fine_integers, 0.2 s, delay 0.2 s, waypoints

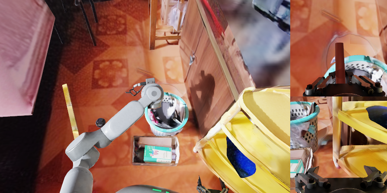R 307 -210 242, 82 13 -56, 15 -99 -1, 97. L 645 154 313, 46 7 -88, 35 -93 10, 21. Camera 108 66 1246, 49 12 -86, 24 -97 0
30667,-20966,24158,-27004,-1981,-14356,9660,64455,15433,31281,29777,5757,7570,2069

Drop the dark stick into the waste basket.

30667,-20966,24158,-27004,-1981,-14356,9660,62341,11485,29182,30128,4416,7173,76
